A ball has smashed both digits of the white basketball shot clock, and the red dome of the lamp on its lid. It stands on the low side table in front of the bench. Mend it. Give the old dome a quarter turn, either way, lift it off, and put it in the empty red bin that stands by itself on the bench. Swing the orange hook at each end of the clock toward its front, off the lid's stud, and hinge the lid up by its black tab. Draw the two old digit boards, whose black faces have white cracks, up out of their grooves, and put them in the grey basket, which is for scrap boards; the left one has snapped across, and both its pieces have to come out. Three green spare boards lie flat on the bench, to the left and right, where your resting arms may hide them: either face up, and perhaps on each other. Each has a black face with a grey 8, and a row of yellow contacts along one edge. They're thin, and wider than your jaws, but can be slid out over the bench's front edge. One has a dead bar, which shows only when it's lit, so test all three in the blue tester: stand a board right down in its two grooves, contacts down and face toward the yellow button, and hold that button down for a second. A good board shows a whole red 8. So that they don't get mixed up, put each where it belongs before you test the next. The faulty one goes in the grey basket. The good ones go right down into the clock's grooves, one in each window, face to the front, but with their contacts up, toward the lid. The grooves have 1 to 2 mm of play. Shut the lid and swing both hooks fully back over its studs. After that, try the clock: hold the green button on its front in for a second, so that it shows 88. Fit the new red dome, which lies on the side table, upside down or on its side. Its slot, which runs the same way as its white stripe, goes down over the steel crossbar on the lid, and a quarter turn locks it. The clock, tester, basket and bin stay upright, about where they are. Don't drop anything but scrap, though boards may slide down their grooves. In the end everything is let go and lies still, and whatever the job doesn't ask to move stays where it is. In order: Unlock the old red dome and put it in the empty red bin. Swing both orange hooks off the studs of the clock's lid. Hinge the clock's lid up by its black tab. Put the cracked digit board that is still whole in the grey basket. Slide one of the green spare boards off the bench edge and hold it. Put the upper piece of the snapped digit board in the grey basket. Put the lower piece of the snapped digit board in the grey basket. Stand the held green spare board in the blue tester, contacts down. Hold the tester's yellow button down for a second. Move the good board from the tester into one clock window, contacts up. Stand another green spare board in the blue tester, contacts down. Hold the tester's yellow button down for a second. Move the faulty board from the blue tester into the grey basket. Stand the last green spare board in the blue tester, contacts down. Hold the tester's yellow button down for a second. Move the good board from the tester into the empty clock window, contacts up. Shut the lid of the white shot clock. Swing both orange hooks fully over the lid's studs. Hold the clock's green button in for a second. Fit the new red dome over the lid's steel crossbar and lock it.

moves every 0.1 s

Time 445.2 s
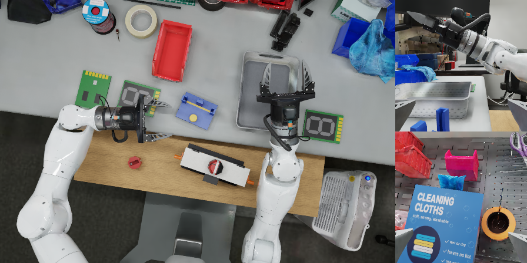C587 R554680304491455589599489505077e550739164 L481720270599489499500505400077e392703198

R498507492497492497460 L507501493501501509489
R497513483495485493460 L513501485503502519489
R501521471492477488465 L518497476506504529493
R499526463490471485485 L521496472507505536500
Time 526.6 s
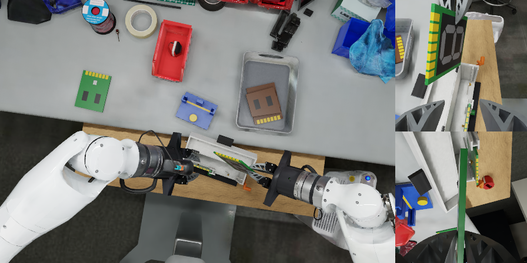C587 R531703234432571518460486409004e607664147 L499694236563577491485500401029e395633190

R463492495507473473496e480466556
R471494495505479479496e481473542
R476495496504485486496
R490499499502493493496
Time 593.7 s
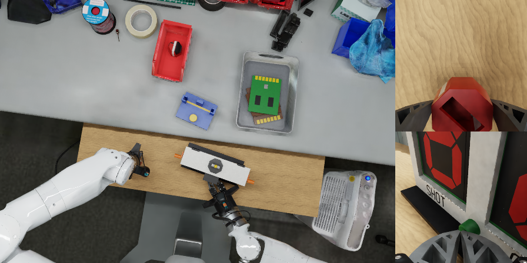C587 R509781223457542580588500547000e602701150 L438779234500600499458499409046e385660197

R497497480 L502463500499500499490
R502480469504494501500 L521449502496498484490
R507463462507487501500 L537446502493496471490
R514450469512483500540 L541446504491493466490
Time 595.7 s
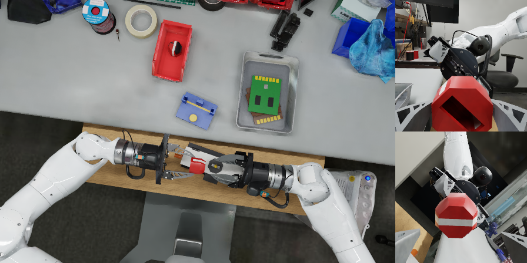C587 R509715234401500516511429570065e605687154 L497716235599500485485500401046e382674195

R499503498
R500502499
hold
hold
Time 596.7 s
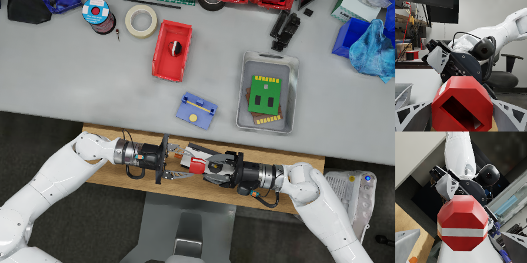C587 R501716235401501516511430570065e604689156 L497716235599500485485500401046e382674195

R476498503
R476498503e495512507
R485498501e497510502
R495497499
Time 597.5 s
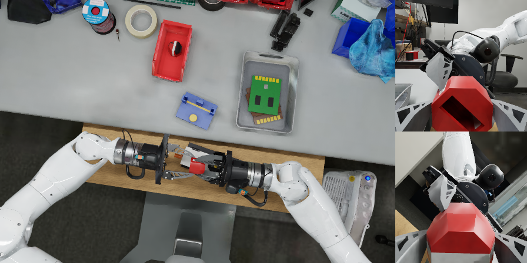C587 R495716236401500516511430570046e603692159 L497716235599500485485500401046e382674195

R499499499500500500460
R499499499500500500460
hold
hold
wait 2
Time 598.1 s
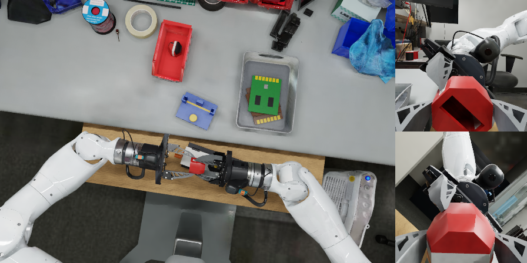C587 R495716236401500517511430570046e603692158 L497716235599500485485500401046e382674195

L501500501500500500523
L501500501500500500523
L500500500500500500520
R502501502
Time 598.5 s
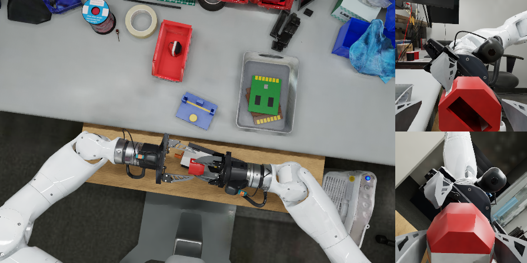C587 R494715235401500516511429570046e603692158 L497715236599500485485500401067e382674196

R502501502
R501501502
hold
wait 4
L483500503
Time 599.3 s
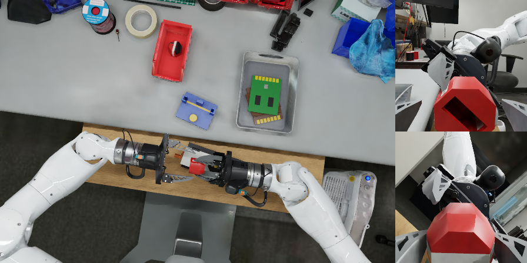C587 R494716235401500516511429570046e603691159 L496716235599500484484500401067e382674195

L466500505
R501501503498498485490 L458501512
R501502505497496470490 L458501511
R503492506498494466490 L459500510
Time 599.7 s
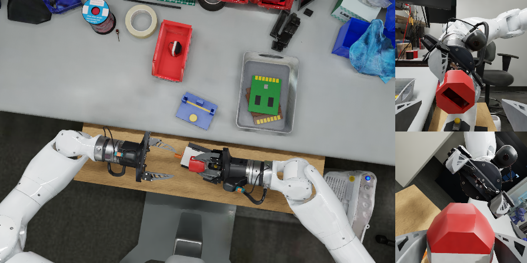C587 R495719237405528512490434574046e603686162 L481716237599500483483500401067e379675191

R502491505498493466490 L460500510
R504490504496490467490 L461500510
R507489504495489468490 L462500510
R511487505494486469490e464469552 L477499508
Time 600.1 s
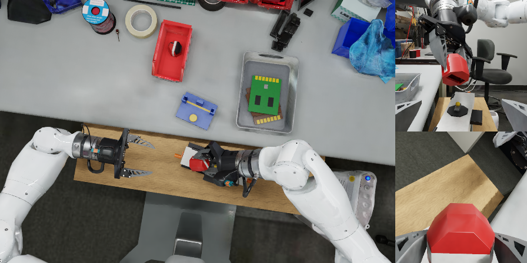C587 R498717237429570494450455574046e595673177 L466716240599500484484500401067e377676188

R513488502492484470490e455465552 L492499505
R517489500493480474490 L500499502
R522492497494476476490 L500499502
R533506499504477475490e442408502 L500498502
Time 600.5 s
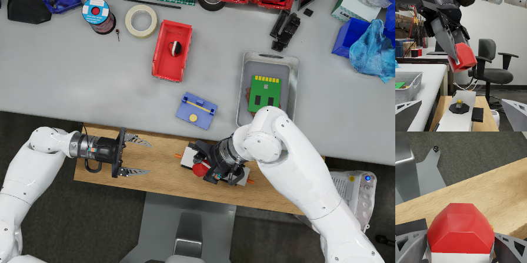C587 R502715233460586470419481555046e577652191 L465716240599500485485500401067e377676188

R542516497512475474490e459433491 L500498501
R533527498521483475490
R516537496527490479490
R505535490519494486490
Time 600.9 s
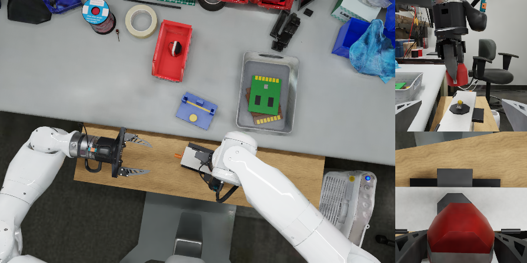C587 R512727234495600494406497534046e568633186 L465716240599500485485500401067e377676188

R502530490510497492490 Le498505497
R502518496504499496490 Le498505497
R501506496 L499504499
L500502499
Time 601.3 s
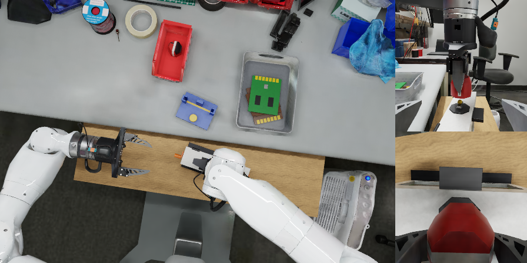C587 R512732233500600500405500533046e567632185 L465716240599500485485500401067e376677187

L501498501
hold
hold
hold
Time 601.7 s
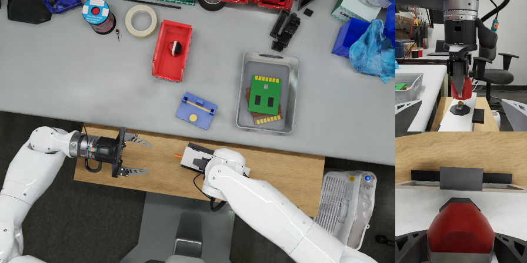C587 R512733233500600500405500533046e567632185 L465716240599500485485500401067e376677187

hold
hold
R501504502
R501508503
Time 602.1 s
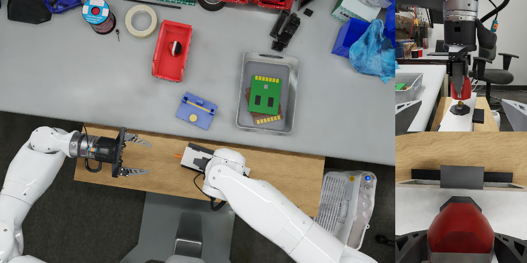C587 R513733233500600500405500533046e567632185 L465716240599500485485500401067e376677187

R501512502
R500512500
R500511499
R500510498
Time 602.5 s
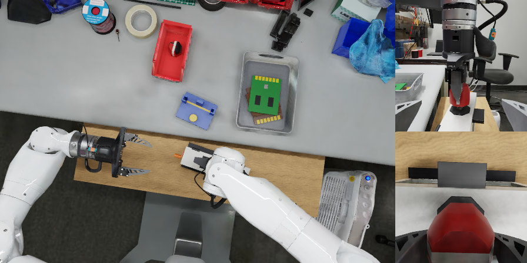C587 R513737234500600500406500533046e567634186 L465716240599500485485500401067e376677187

R500509498
R499508499
R499508499
R500507500
